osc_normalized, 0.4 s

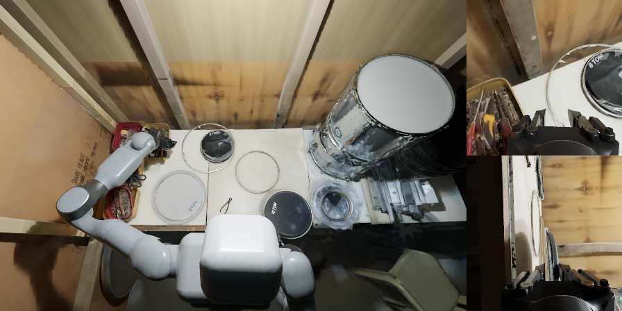R 130 -247 68, 99 9 -6, 6 1 100, 23. L 584 331 183, 46 -20 -86, -40 -92 0, 37. Camera 59 -26 1381, 35 2 -94, 3 -100 -1

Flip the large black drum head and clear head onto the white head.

[0.065, 0.017, 0.046, 0.027, 0.043, 0.048, 1.00, -0.007, -0.014, -0.007, 0.001, 0.003, -0.003, 0.15]
